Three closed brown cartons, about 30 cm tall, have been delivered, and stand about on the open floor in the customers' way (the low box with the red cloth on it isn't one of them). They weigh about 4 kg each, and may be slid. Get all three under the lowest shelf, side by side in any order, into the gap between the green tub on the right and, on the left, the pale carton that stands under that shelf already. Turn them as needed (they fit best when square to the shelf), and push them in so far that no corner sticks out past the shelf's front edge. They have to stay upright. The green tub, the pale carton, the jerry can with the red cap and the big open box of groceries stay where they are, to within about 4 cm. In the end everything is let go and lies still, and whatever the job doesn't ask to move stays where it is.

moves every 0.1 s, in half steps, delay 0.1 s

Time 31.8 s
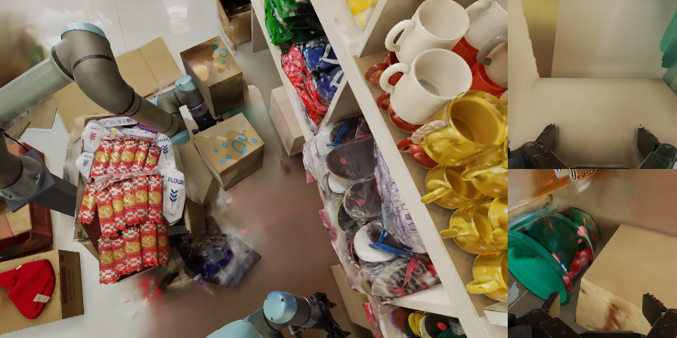C572 R573788221568571483473546585088 L463848396532585458585494553088

L509510468492494512500
L514512468491496511500
L515512467491498511500
L515512467491498511500
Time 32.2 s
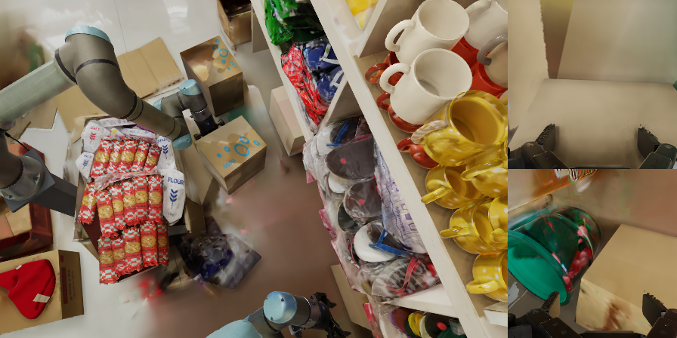C572 R573788221568571483473546585088 L465850391528585456582503557088

L514510468492498509500
L514510468493498507500
L515512469491500506500
L519512467491500506500
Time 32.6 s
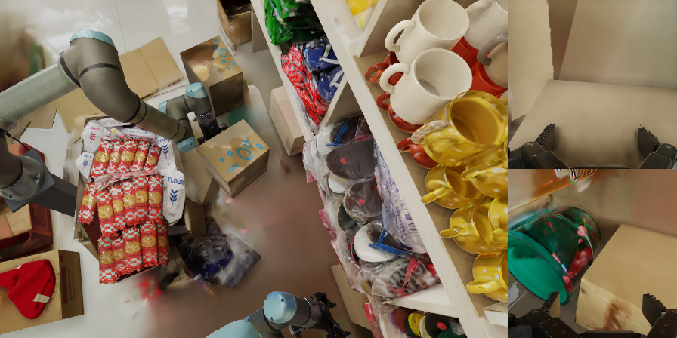C572 R573788221568571483473546585088 L467851386524585452581510558088

L523514462490500508500
L534518453489500509500
L528516454490502508500
L540520443486500510500
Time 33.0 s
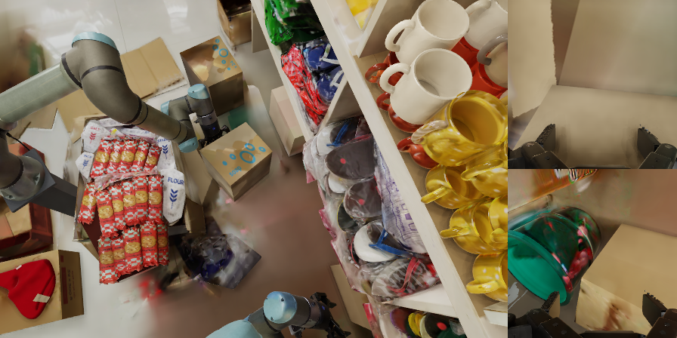C572 R573788221568571483473546585088 L469853383521584449580514558088

L517512468492500504500
L519512472494500506500
L519510467495502504500
L518510469495502504500
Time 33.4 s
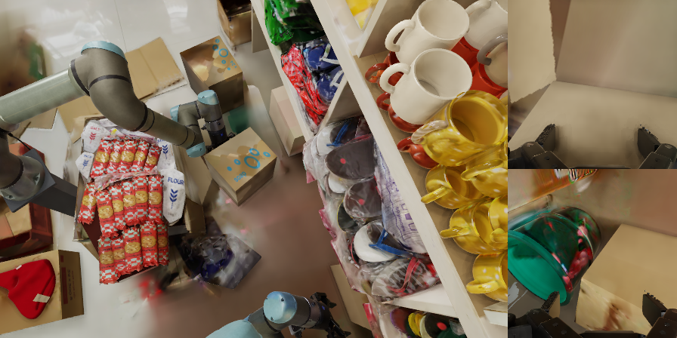C572 R573788221568571483473546585088 L474856377518582445580521557088

L518510469
L518510469496500502500
L519510467495500504500
L519510467495500504500
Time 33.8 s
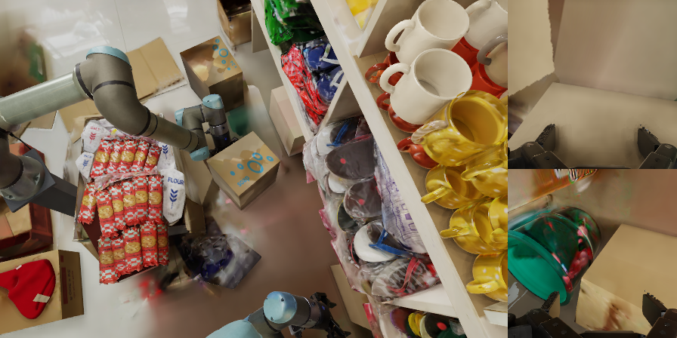C572 R573788221568571483473546585088 L477857372517581443579523556088

L518510469495500504500
L517508471
L518508469
L519508467
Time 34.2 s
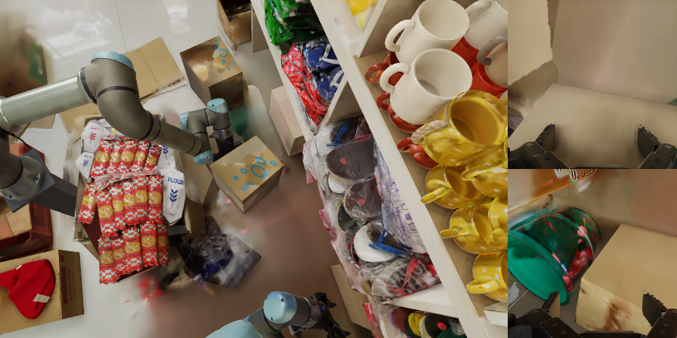C572 R573788221568571483473546585088 L480859368515580442578526556088

L519508467497500501500
L518506469
L518506469498500503500
L532508459
